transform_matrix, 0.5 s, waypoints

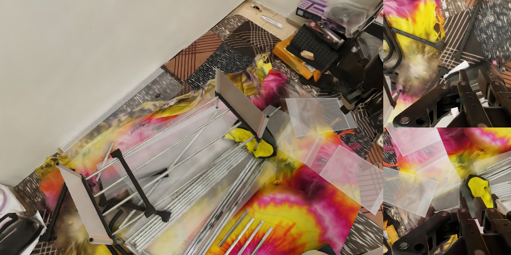R 346 -467 381, -1 -1 -100, 1 100 -1, 16. L 343 467 346, 2 0 -100, -2 100 0, 20. Camera 242 11 890, 40 -20 -90, -44 -90 0
right matrix: -1.000 0.015 -0.009 0.346 0.015 1.000 -0.007 -0.467 0.009 -0.007 -1.000 0.381; gripper: 0.016
left matrix: -1.000 -0.023 0.019 0.343 -0.023 1.000 0.002 0.467 -0.019 0.002 -1.000 0.346; gripper: 0.020

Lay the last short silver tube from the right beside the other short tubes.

right matrix: -1.000 0.027 -0.006 0.346 0.027 1.000 -0.004 -0.467 0.006 -0.004 -1.000 0.381
left matrix: -1.000 0.007 -0.002 0.348 0.007 1.000 0.004 0.471 0.002 0.004 -1.000 0.352
